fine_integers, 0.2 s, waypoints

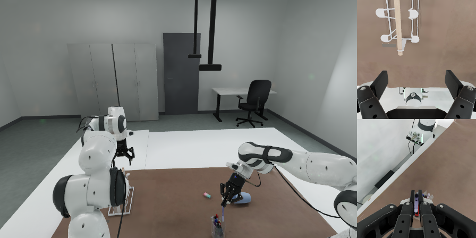R 292 -103 235, -42 57 -71, 79 61 3, 9. L 513 436 337, -15 -3 -99, 5 -100 3, 88. Camera -411 180 976, 93 -7 -36, -7 -100 0
29174,-10320,23541,-10502,-21646,-4730,905,51326,43580,33688,31004,763,-2365,8794

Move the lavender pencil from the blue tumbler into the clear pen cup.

28872,-10639,20024,-10414,-21746,-5025,0,51325,43579,33691,31005,762,-2365,8801
